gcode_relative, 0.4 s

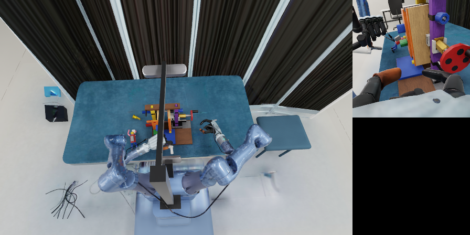R 349 -203 181, 16 98 -16, 97 -18 -14, 32, tips 3 100 113, -8 127 135, -13 79 74, -29 85 66, -47 88 59. L 240 1 155, -16 -71 -69, 30 -70 65, 21, tips -2 103 111, 14 124 133, 23 76 91, 36 82 75, 55 87 71. Camera -157 -29 1265, 47 -2 -88, -5 -100 -1

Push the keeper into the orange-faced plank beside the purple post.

T1 G91 G1 X-17.3 Y13.9 Z-3.1 A9.1 B12.2 C-1.0 S37.8
T2 G91 G1 X30.8 Y-25.0 Z38.9 A-8.9 B-10.9 C1.5 S0.0
